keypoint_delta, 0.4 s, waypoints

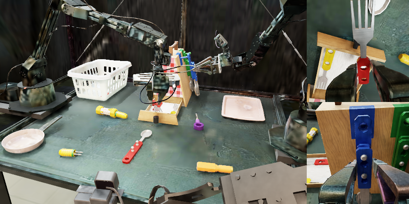R 176 286 1008, -94 22 26, 27 1 96, 21. L 5 347 805, -7 99 8, -99 -6 -14, 19. Camera 432, 0 40 92, 100 0 0

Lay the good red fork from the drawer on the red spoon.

R500500500506500521494500479 L495484479524502480479499492
